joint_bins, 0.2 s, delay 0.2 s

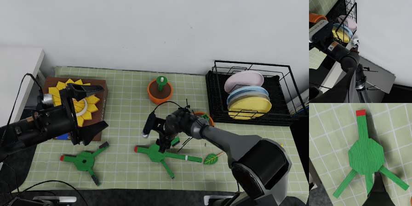R joints 38 101 -55 3 41 -36, 252 -97 136, 4 11 -99, 94 -34 0, 45. L joints -10 53 -48 -70 48 -40, 226 95 447, 51 -82 -26, 48 1 88, 100. Camera 5 -2 893, 47 -7 -88, -1 -100 8

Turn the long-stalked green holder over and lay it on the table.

133 127 137 130 121 122 213 105 150 109 140 122 107 155
